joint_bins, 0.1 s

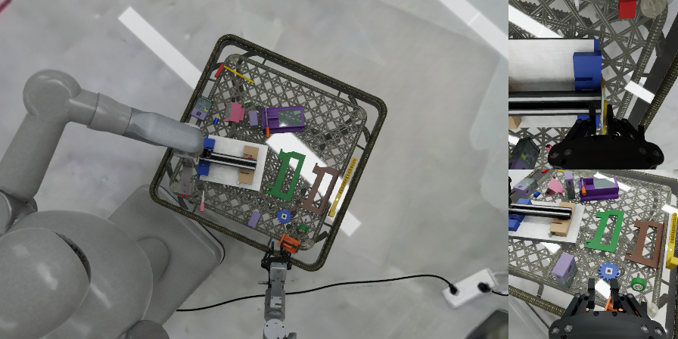R joints 28 99 -69 -111 69 -12 18, 392 -309 155, 65 57 -50, 66 -75 2, 19. L joints -100 14 127 -84 -18 3 -59, 424 71 76, 1 -1 -100, -56 83 -1, 12. Camera 414 -191 1491, 7 7 -99, 71 -70 0

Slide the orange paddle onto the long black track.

125 125 122 131 130 122 117 67 123 130 126 126 126 128 124 40
